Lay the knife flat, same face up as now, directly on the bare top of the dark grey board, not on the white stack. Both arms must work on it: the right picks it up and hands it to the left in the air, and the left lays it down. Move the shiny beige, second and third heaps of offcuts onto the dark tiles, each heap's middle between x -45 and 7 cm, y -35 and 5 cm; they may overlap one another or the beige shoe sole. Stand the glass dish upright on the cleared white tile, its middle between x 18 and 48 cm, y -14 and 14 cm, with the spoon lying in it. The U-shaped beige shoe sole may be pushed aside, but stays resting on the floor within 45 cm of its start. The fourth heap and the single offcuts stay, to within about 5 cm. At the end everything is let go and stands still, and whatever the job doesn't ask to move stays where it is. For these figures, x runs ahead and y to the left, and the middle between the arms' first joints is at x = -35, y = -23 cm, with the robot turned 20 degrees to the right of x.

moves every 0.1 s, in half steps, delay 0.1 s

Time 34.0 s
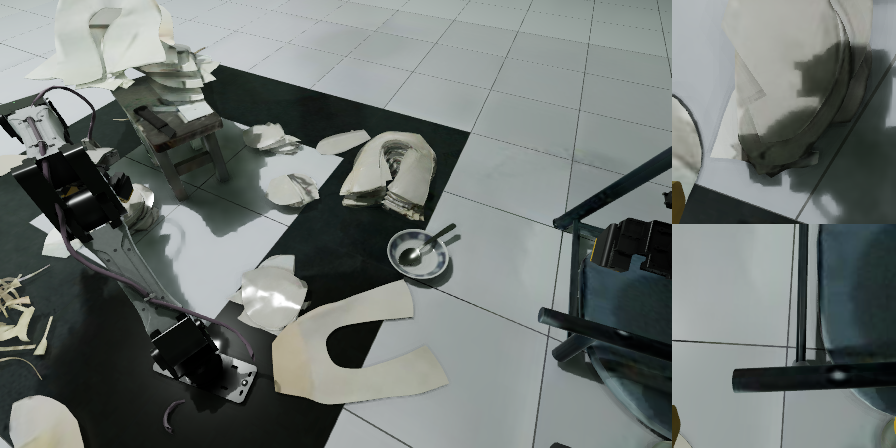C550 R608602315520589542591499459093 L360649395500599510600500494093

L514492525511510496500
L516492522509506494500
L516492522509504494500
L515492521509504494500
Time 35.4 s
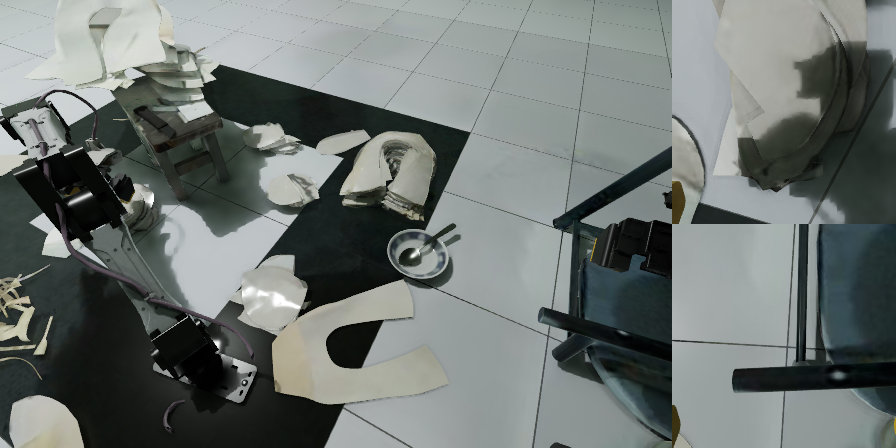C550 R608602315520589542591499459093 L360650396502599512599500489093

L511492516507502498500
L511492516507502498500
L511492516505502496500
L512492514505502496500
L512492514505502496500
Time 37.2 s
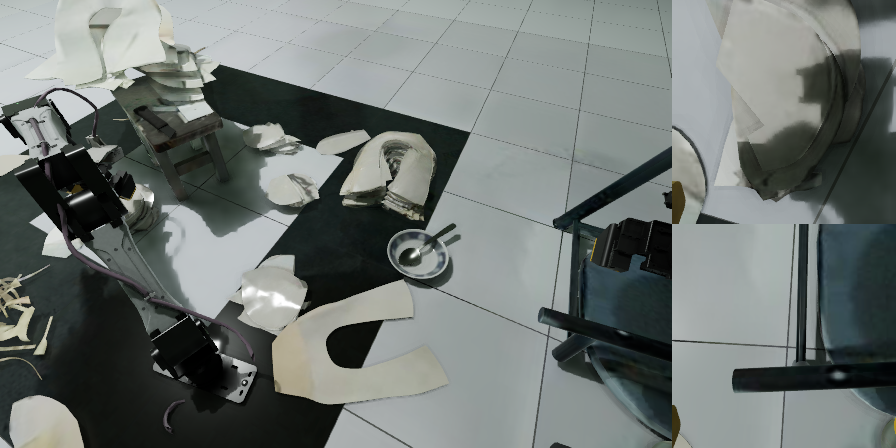C550 R608602315520589542591499459093 L361650399502599516599500488093

L519602511492496491500
L515590503494496495500
L514574495494496495500
L512552494495496496500
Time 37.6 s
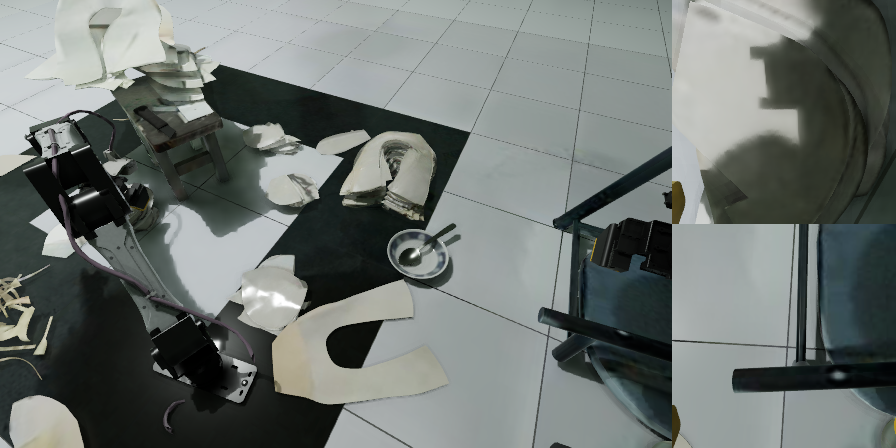C550 R608602315520589542591499459093 L362664402504599514599498487093

L511542496
L503522500498498499500
L498506503502500501500
L498500503
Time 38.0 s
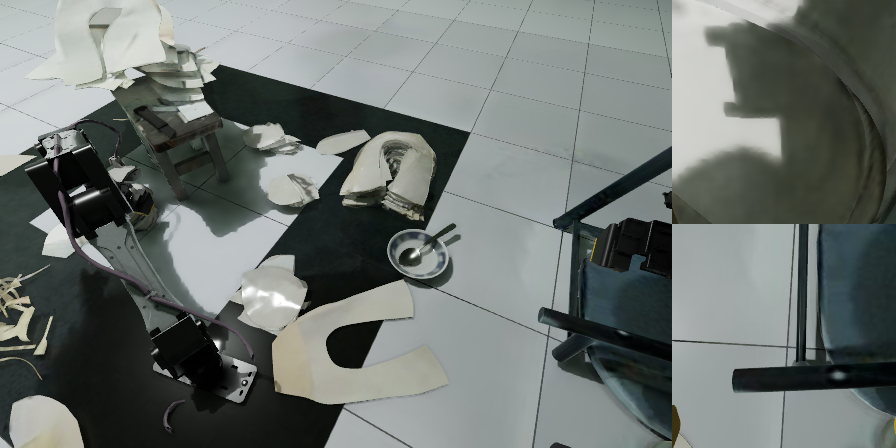C550 R608602315520589542591499459093 L362668402504599514599498488093

L498498503
hold
hold
L500500500500500500495
L500500500500500500495
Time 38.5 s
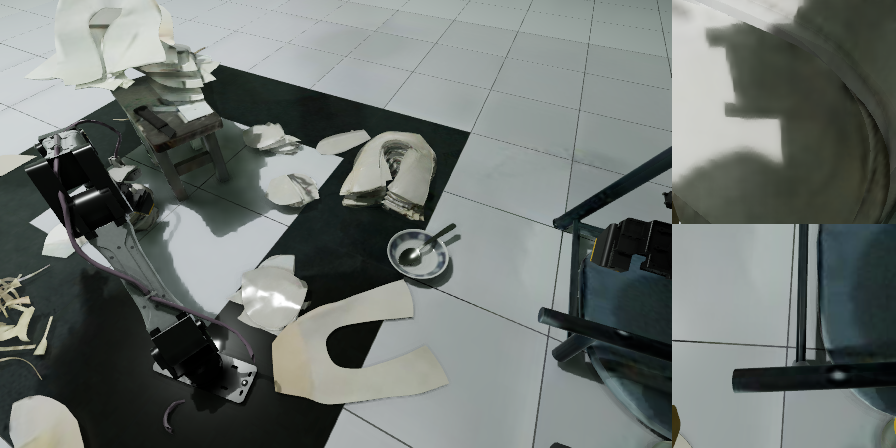C550 R608602315520589542591499459093 L362668403503599515599499488092

L499500502500500500490
L499500502500500500490
L499500502500500500490
L499500502500500500490
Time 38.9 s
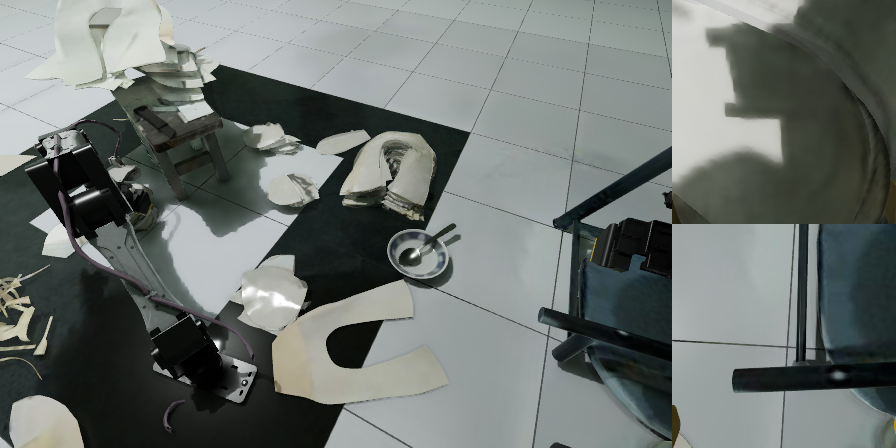C550 R608602315520589542591499459093 L362668403503599515599499488078

L500500500500500500490
L500500500500500500490
L500500500500500500490
L500500500500498500490
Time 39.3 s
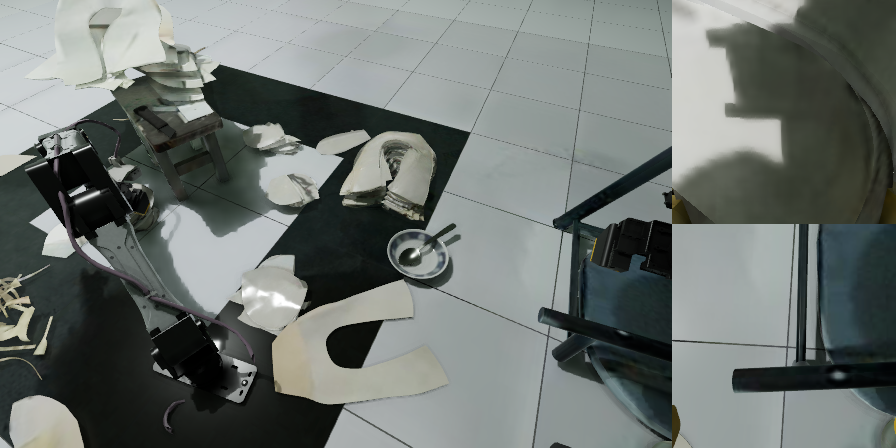C550 R608602315520589542591499459093 L362668403503599515599499488071

L500500500500500500495
L500500500500500500495
L497470500503500502495
L496440502506500505505
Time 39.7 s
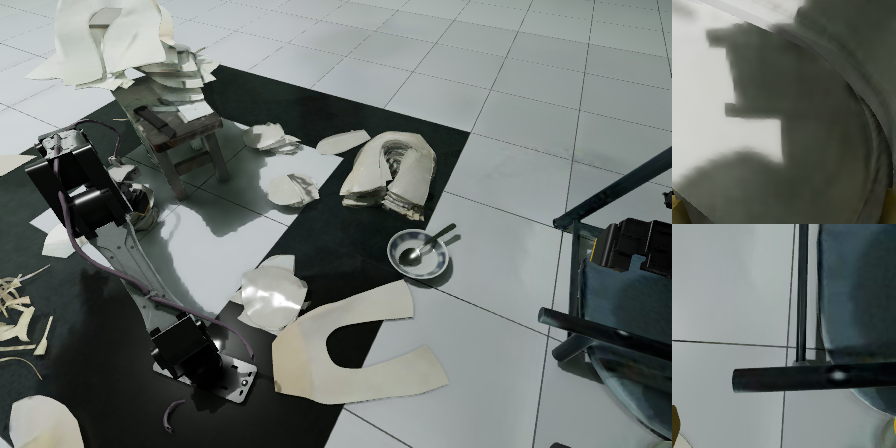C550 R608602315520589542591499459093 L362668403503599515599499488071

L492424494505498506500
L488416486507498508500
L485408474507498508500
L486398465508500509500
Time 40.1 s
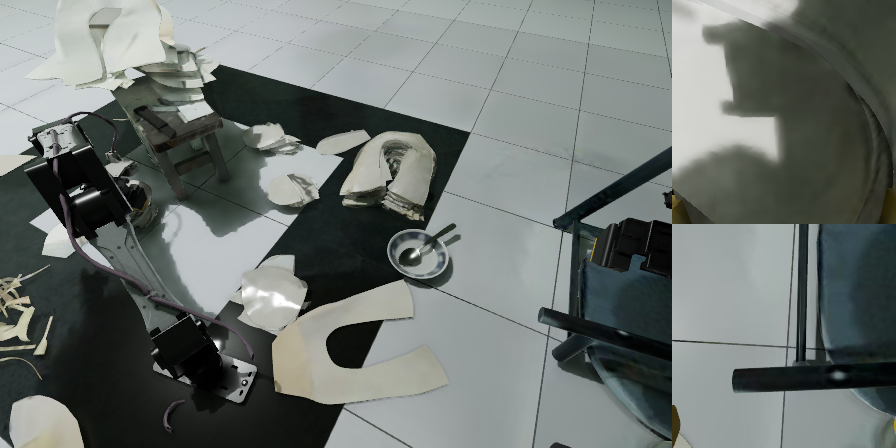C550 R608602315520589542591499459093 L364663401506599512599496487071

L484392451510500510500
L485392437510498507500
L488410436508500506500
L492434444505500504500
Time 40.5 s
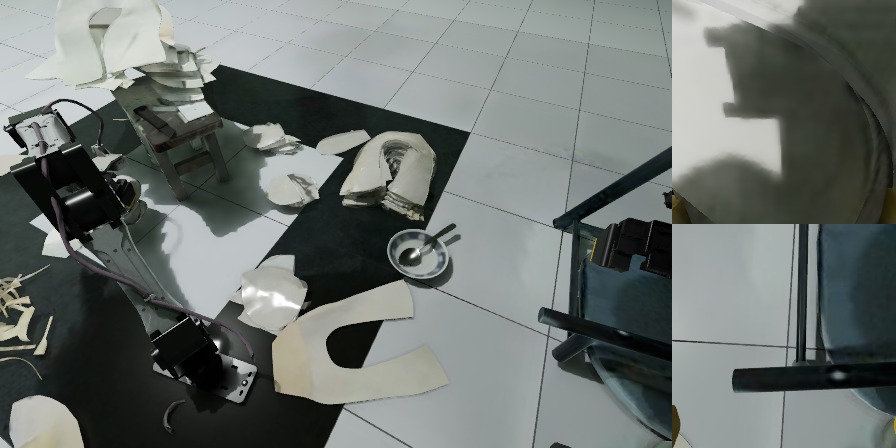C550 R608602315520589542591499459093 L362651393504599514599498488071

L497460463
L502474477
L503476482
L503474482
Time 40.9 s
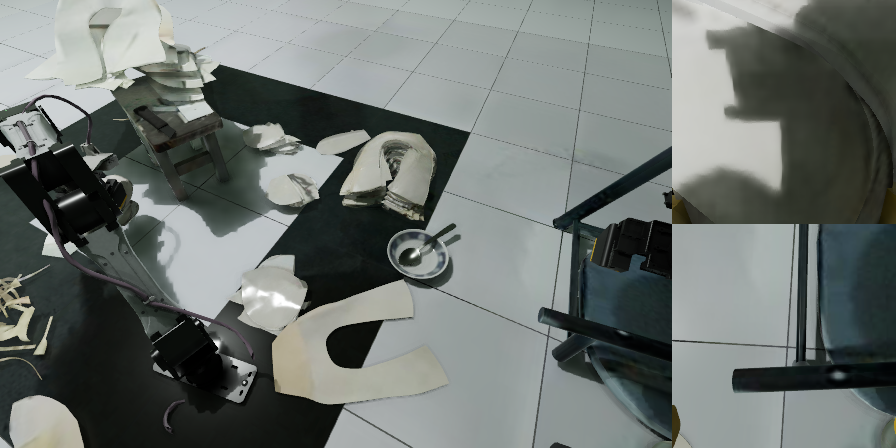C550 R608602315520589542591499459093 L361649391504599513599497487071

L502472484
L502472484
L502472484
L502472484
L502472484
L502472484
L500472487
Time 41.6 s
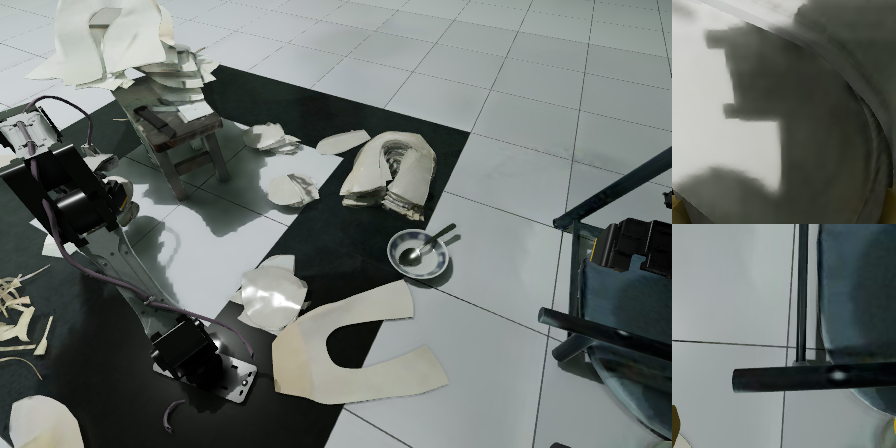C550 R608602315520589542591499459093 L362649390505599513599497487071

L499480492
L500492497
L501502498
L501504498
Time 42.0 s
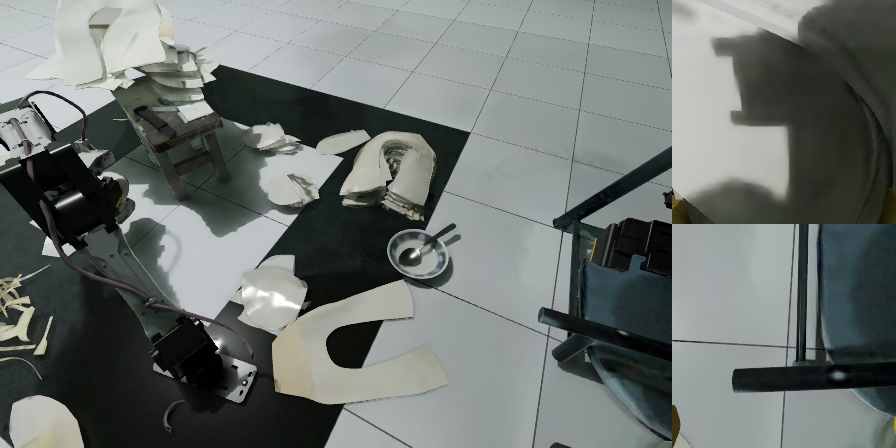C550 R608602315520589542591499459093 L361645389503599515599499487071

hold
hold
L501504498
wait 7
L510496490502500501500
L521494478
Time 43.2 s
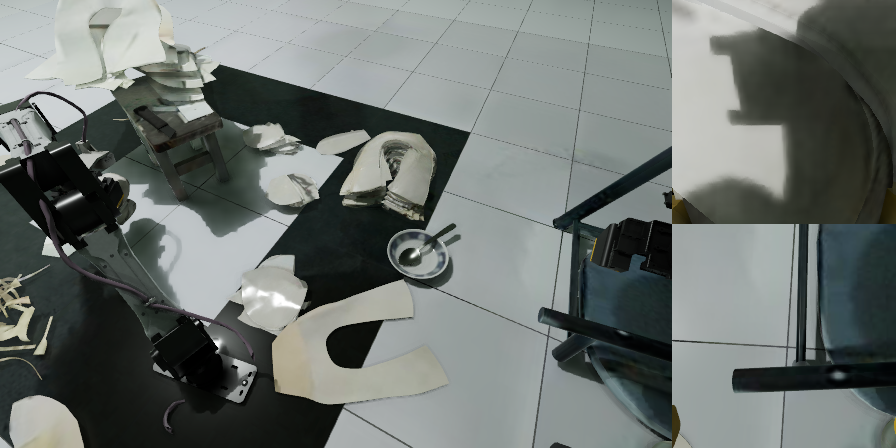C550 R608602315520589542591499459093 L362646388504599515599498487071

L554484460
L577476450
L604470437502500504500
L616470434501498506500
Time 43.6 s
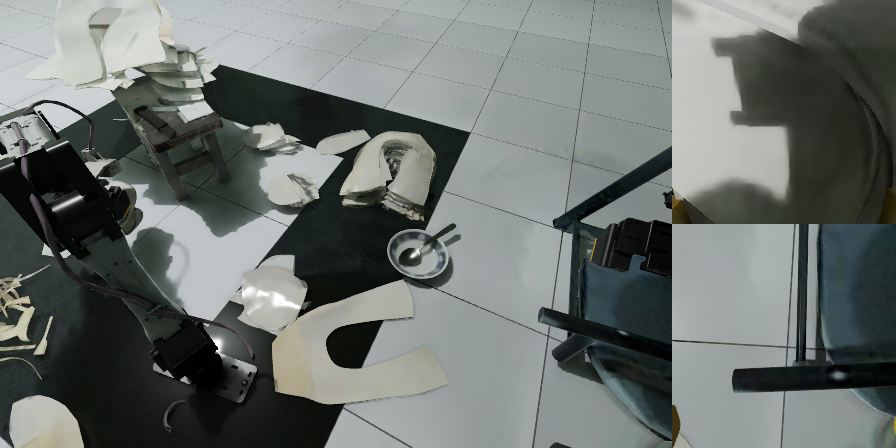C550 R608602315520589542591499459093 L371645380504599515599498488071

L635474435
L640478439498496503500
L639480443496492502500
L636484447496490502500
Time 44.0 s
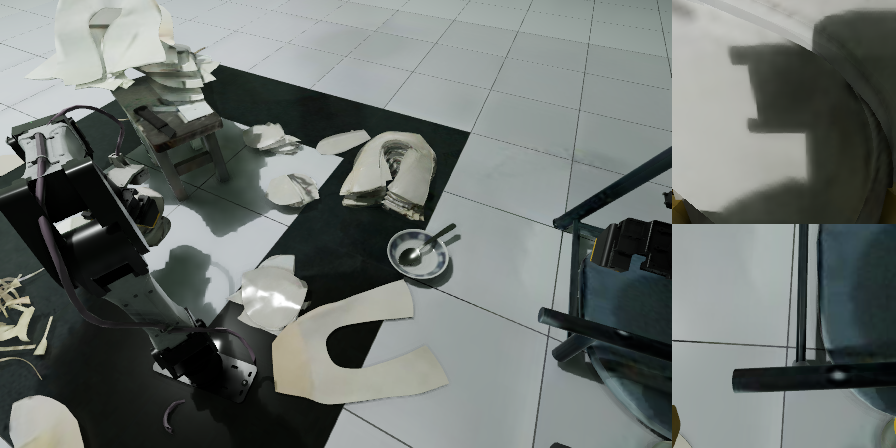C550 R608602315520589542591499459093 L395639368503599517599500485071

L635488445496488502500
L635492445495486504500
L629494446495484504500
L624498447495480504500
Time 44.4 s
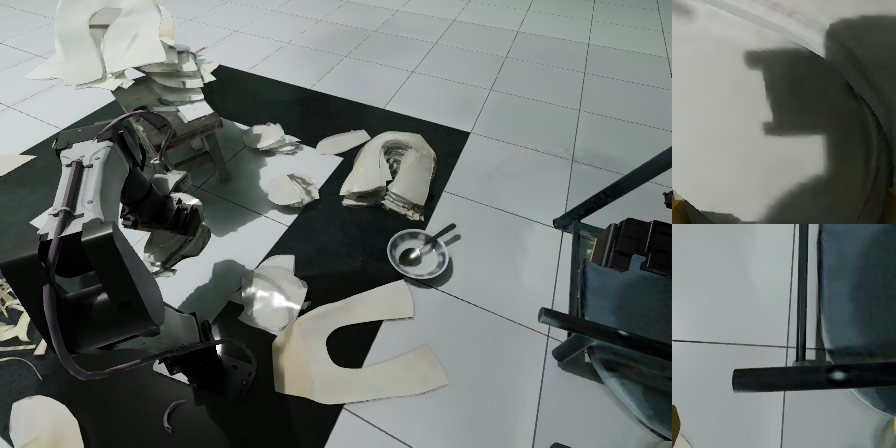C550 R608602315520589542591499459093 L421635358503598518598500482071

L614504447495478504500
L606508447495476504500
L596512447494476505500
L591514448495476506500
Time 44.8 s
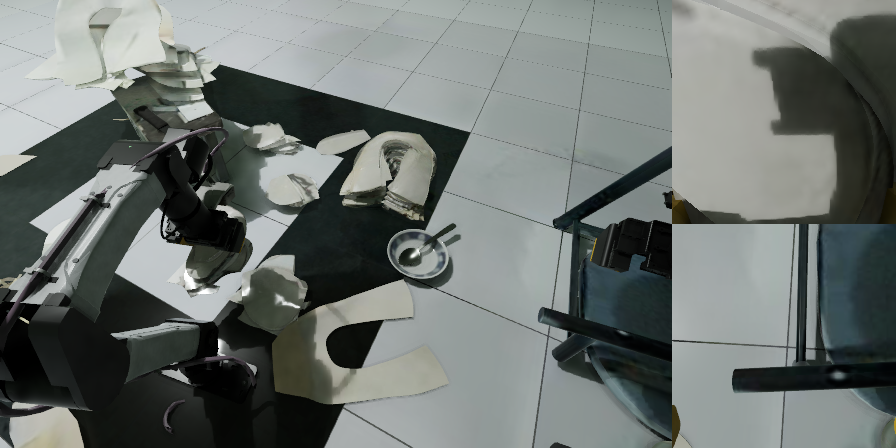C550 R608602315520589542591499459093 L444634348506598517598498480071

L585518449500476507500
L585520449502476507500
L582532443501476508500
L581542438500478513500
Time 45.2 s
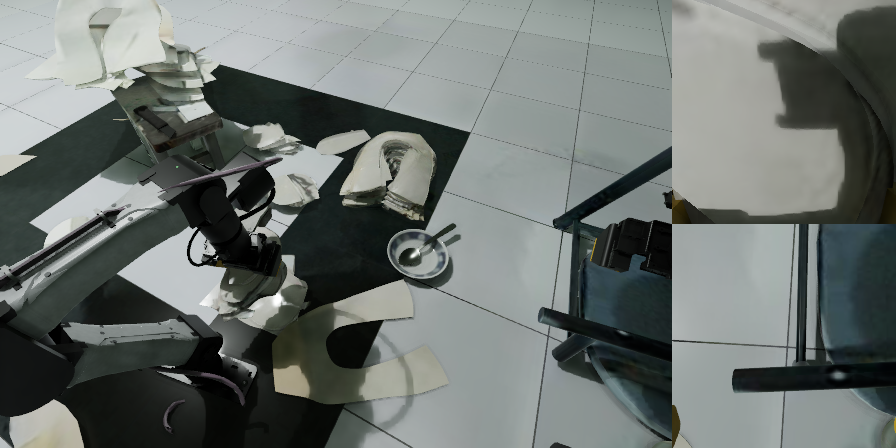C550 R608602315520589542591499459093 L461637337506599515597497477071

L577552430502480514500
L574554423506482512500
L565558412510484507500
L560564405511488506500
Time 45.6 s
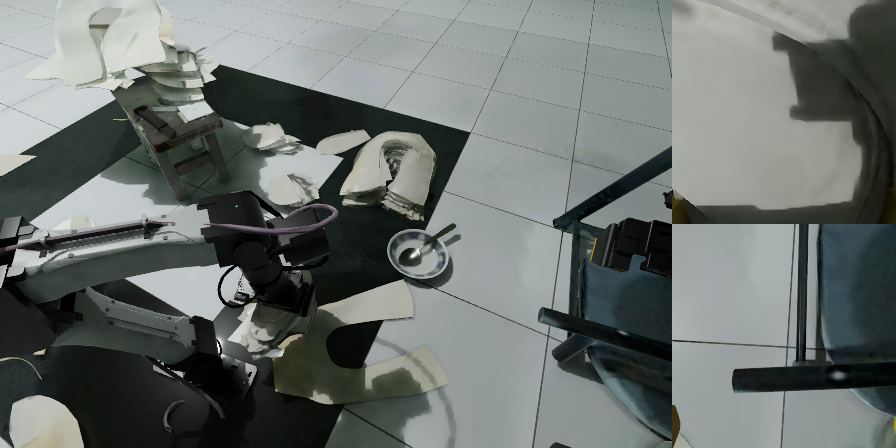C550 R608602315520589542591499459093 L476644321503599512596500474071

L545572399511490506500
L536578397514492505500
L521576414514492505500
L512570430513492502500
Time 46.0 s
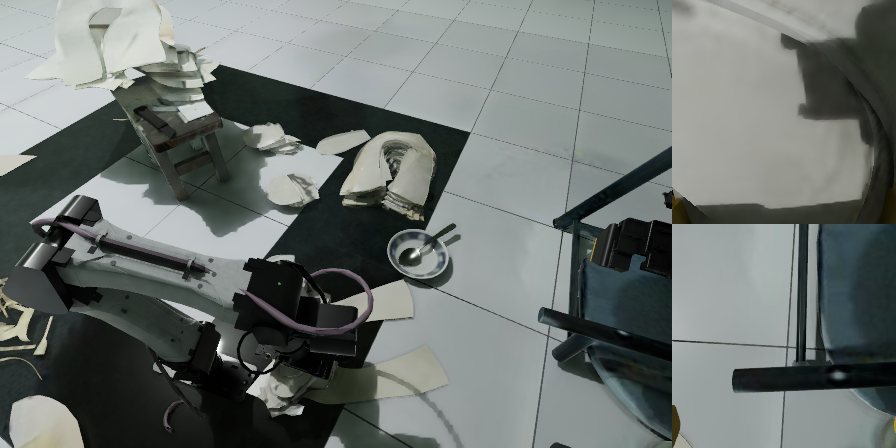C550 R608602315520589542591499459093 L485656301503599512595501468071

L504562458513492502500
L499556474513494502500
L495550496515494503500
L495542506515494503500
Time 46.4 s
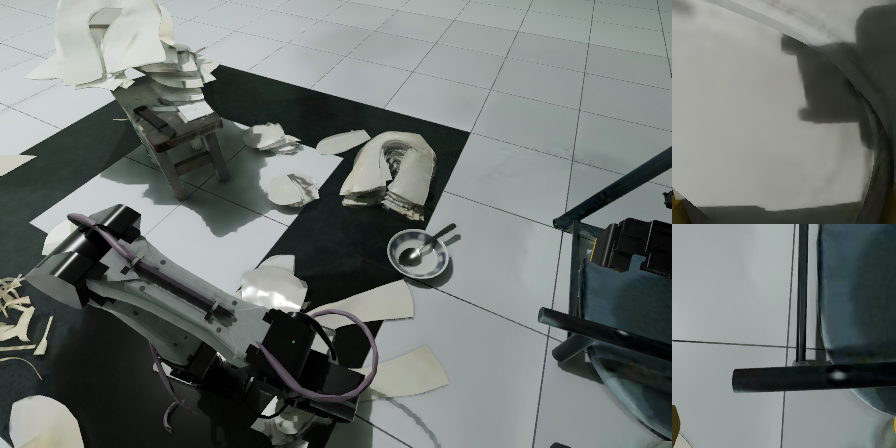C550 R608602315520589542591499459093 L486666291503599512595501469071

L499522512512496501500
L499504512507498500500
L499504512507498500523
L500504510507498500523
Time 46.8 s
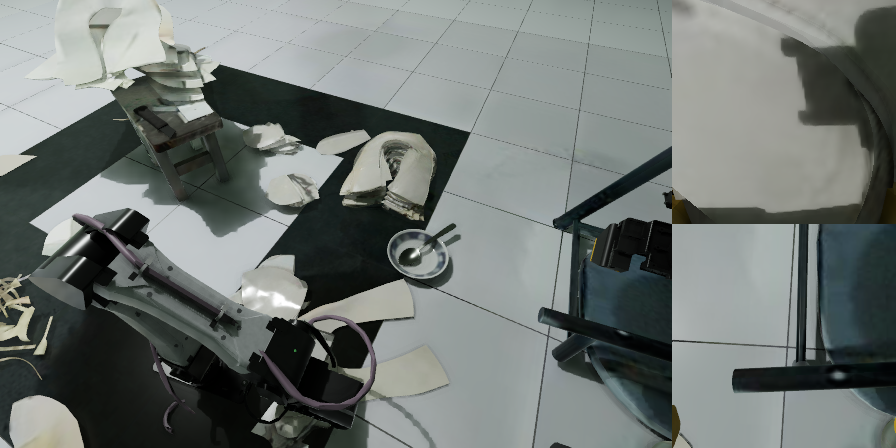C550 R608602315520589542591499459093 L485667291503599512595500470080

L498506509507498500513
L498506509507498500500
L501506508509498502500
L501506508507498500500
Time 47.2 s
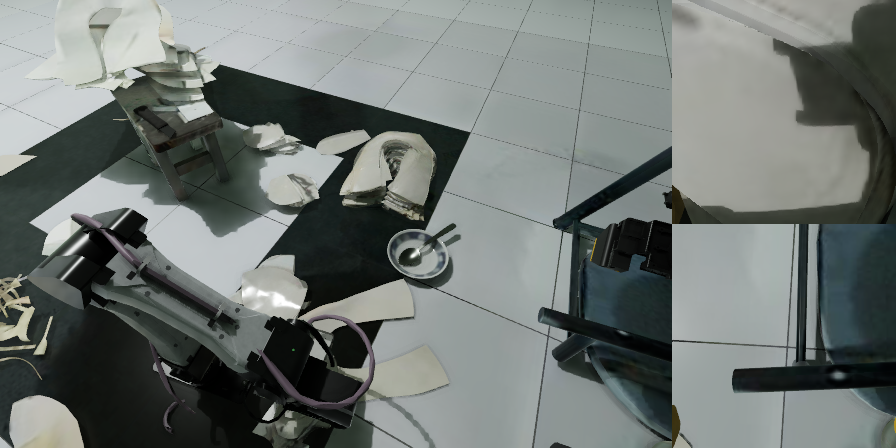C550 R608602315520589542591499459093 L485667291503599512595500470093

L501506508507498500500
L501506508507498500500
L501506508507500500500
L501504508507500500500
L501504508509498502500
L501504508507498500500
L501504508507498500500
L501504508509500502500
L501504508509500502500
L501504508507500500500
L501504508507498500500
L501504508509500502500
L501504508509500502500
L501504508507498500500
L503504510507498500500
L501504508507500500500
L501504508509500502500
L501504508509500502500
L501504508507500500500
L501504508507500500500
L501504508509500502500
L501504508509500502500
L501504508507500500500
L503504510507498500500
L501504508509498502500
L506478509512500501500
L510452510516498499500
L519426521518492493500
L526412529518486486500
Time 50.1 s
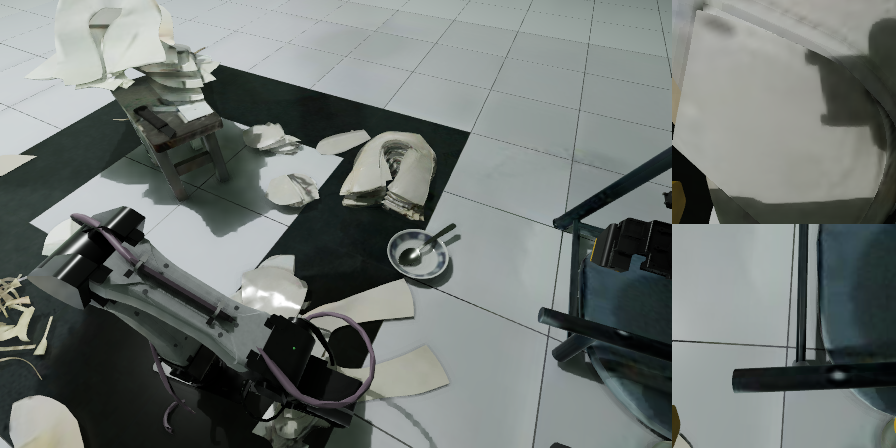C550 R608602315520589542591499459093 L484662292500599516596505472093

L520414567520468483500
L518420597523450482500
L512440628528434489500
L511454637532430497500
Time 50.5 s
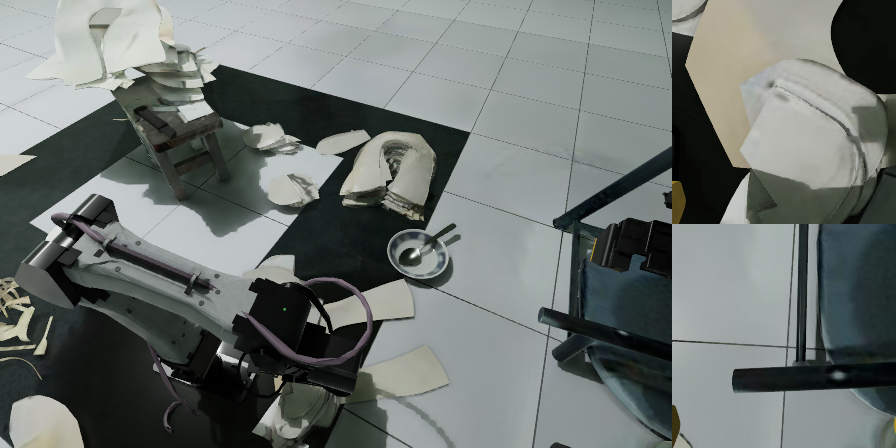C550 R608602315520589542591499459093 L484652302501598522599502490093

L506462646533428499500
L504464650534430501500
L499466656535434503500
L496466661535436506500
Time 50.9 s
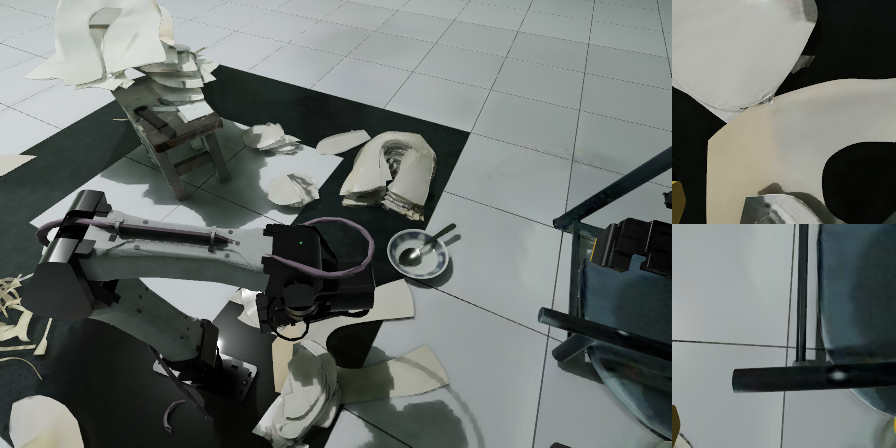C550 R608602315520589542591499459093 L484646324490594531595500531093

L495470668536442509500
L496472674537446510500
L494476677537454515500
L490480679537460517500
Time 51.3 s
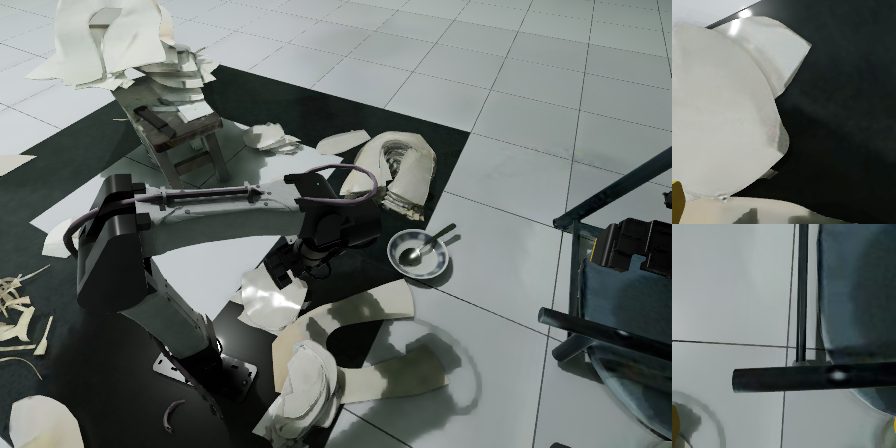C550 R608602315520589542591499459093 L482643354473589538576495565093

L487486679535466521500
L483488679532470524500
L480496679529474524500
L477504677527476525500
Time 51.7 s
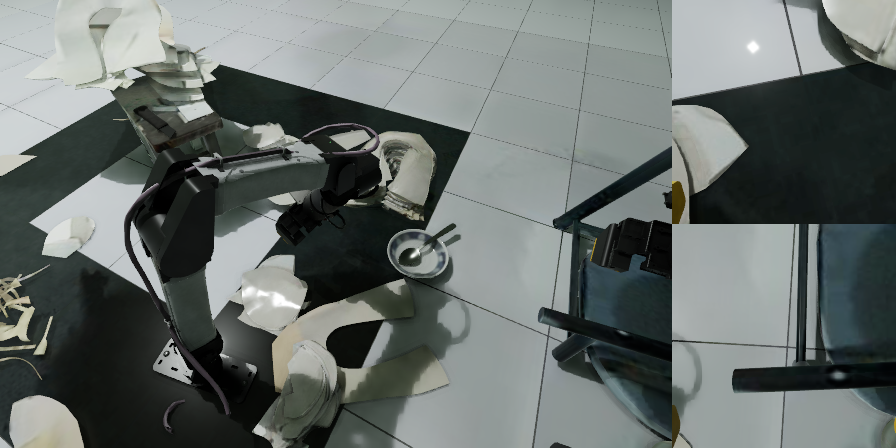C550 R608602315520589542591499459093 L480642381460581542561490578093

L475504658526480519500
L475500638527484515500
L477508592519490514500
L477522558511494516500
